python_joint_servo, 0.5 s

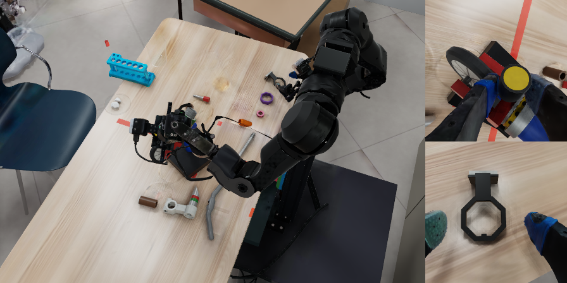R joints -32 23 1 58 39 0 36, 151 -347 33, 84 -34 -43, -37 -93 0, 68. L joints -30 -15 14 80 -42 28 71, 397 114 172, 46 -29 -84, 22 -88 43, 23. Camera -20 739 1240, 21 -52 -83, -93 -38 0
right.servo_j([-0.557, 0.396, 0.017, 1.013, 0.688, 0.007, 0.625])
right.gripper.move(0.068)
left.servo_j([-0.518, -0.266, 0.246, 1.394, -0.740, 0.493, 1.235])
left.gripper.move(0.023)

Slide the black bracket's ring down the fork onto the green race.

right.servo_j([-0.473, 0.394, -0.006, 0.903, 0.671, 0.036, 0.643])
right.gripper.move(0.067)
left.gripper.move(0.000)
